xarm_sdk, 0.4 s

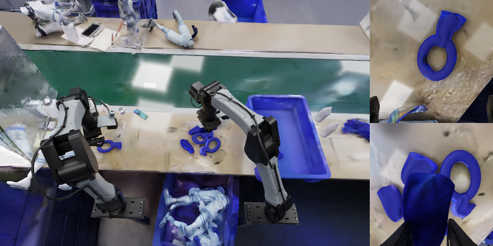R 340 -50 104, -5 -6 -100, -88 -47 7, 33. L 280 430 114, 0 1 -100, -91 -40 -1, 97. Camera -107 48 922, 50 1 -87, 3 -100 1
right.set_servo_cartesian([339.8, -49.9, 104.3, 175.8, -1.3, -61.5])
right.set_gripper_position(283)
left.set_servo_cartesian([279.5, 429.8, 114.0, -179.7, 0.4, -66.2])
left.set_gripper_position(840)

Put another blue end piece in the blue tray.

right.set_servo_cartesian([343.4, -50.0, 111.8, 176.6, -1.5, -61.0])
right.set_gripper_position(0)
left.set_servo_cartesian([279.7, 429.8, 114.0, -179.7, 0.4, -66.2])
left.set_gripper_position(845)
